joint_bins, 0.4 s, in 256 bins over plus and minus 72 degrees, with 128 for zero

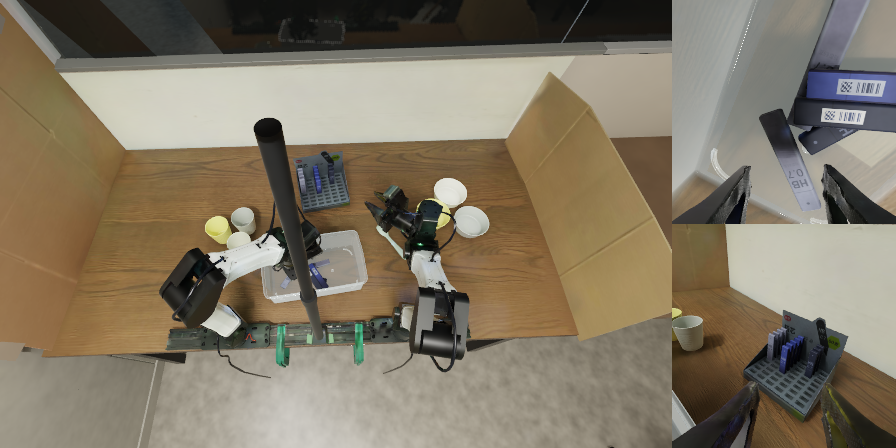R joints -9 67 27 31 -55 -15, 334 -168 233, 70 71 -10, 72 -69 11, 39. L joints -45 88 51 -46 -6 12, 202 79 51, 15 2 -99, -81 -57 -14, 45. Camera -166 -43 1007, 48 -2 -88, -4 -100 0

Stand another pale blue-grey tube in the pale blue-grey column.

128 128 128 128 128 128 107 129 127 118 137 128 129 124
